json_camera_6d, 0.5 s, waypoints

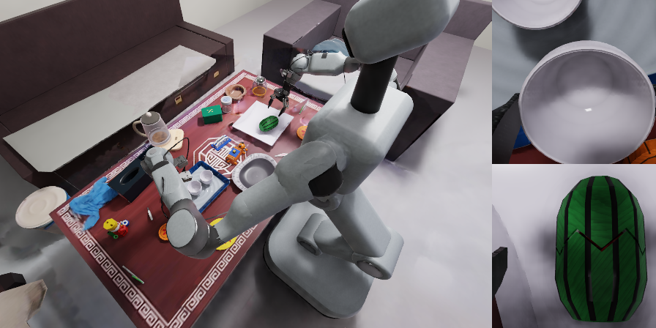R 167 -316 1299, -44 77 46, -60 -63 49, 98. L -309 148 1023, 0 55 83, 59 67 -45, 70. Camera 1035, 0 -56 -83
{"right": {"position": [0.167, -0.316, 1.299], "rotation": [-0.667, 0.066, -0.742, -0.605, -0.630, 0.487], "gripper": 0.098}, "left": {"position": [-0.309, 0.148, 1.023], "rotation": [0.807, -0.492, 0.326, 0.590, 0.673, -0.445], "gripper": 0.070}}

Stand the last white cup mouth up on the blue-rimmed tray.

{"right": {"position": [0.169, -0.324, 1.306], "rotation": [-0.660, 0.111, -0.743, -0.618, -0.642, 0.453], "gripper": 0.099}, "left": {"position": [-0.312, 0.159, 1.032], "rotation": [0.806, -0.490, 0.333, 0.593, 0.669, -0.448], "gripper": 0.057}}
